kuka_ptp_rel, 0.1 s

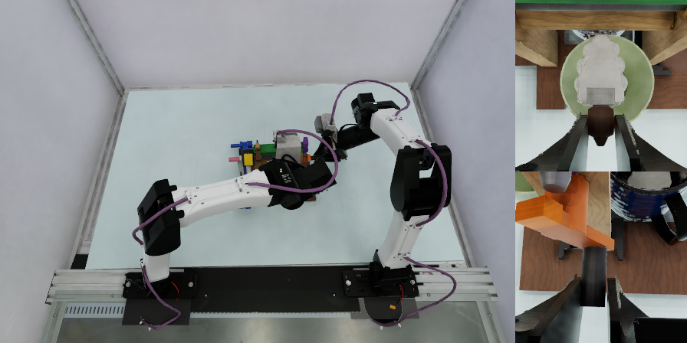R joints 5 109 84 -64 -60 -88, 340 -148 129, -6 86 -51, 100 7 -1, 12. L joints -69 108 95 -56 -50 -63, 249 -41 175, 79 5 -61, 6 -100 -1, 14. Camera -185 7 961, 50 2 -87, 0 -100 -3

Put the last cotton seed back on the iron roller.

R: GRIP(0.0)
L: PTP_REL {A1 0.07, A2 -0.03, A3 -0.15, A4 0.15, A5 0.02, A6 0.09}
L: GRIP(0.0)
